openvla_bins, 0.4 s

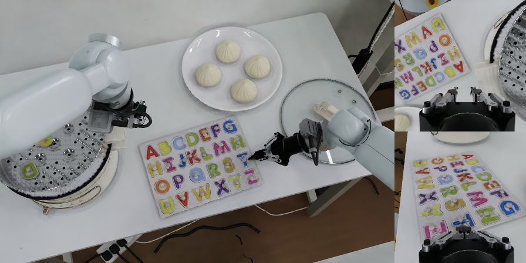R 152 78 1127, -72 30 63, -2 -91 41, 0. L -151 -20 941, 4 27 96, -99 -11 7, 24. Camera 1071, 0 -42 -91

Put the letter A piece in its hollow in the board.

128 128 128 128 128 128 0 46 114 113 122 125 121 75
